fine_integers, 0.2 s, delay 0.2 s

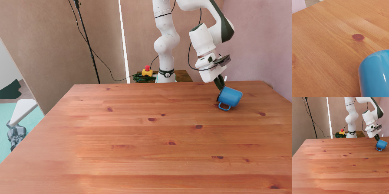R 436 222 41, 38 41 -83, 70 -72 -3, 12. Camera 1008 -178 413, -83 0 -55, 3 100 -4
43589,22175,4131,-25868,-10367,-7701,1190

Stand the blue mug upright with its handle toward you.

43929,20488,9152,-26082,-7482,-5819,0
